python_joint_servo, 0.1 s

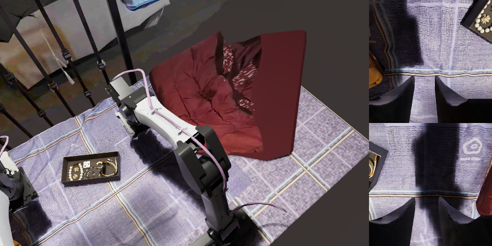R joints 5 110 94 -53 3 5, 414 -177 145, 36 -1 -93, -1 -100 1, 31. L joints -1 110 94 -53 0 -1, 417 203 146, 37 0 -93, 0 -100 0, 27. Camera -37 -30 958, 41 -31 -86, -60 -80 0
right.servo_j([0.090, 1.916, 1.638, -0.929, 0.045, 0.088])
right.gripper.move(0.031)
left.servo_j([-0.014, 1.914, 1.639, -0.919, -0.001, -0.011])
left.gripper.move(0.027)

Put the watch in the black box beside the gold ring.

right.servo_j([0.088, 1.907, 1.630, -0.921, 0.030, 0.079])
right.gripper.move(0.032)
left.gripper.move(0.026)
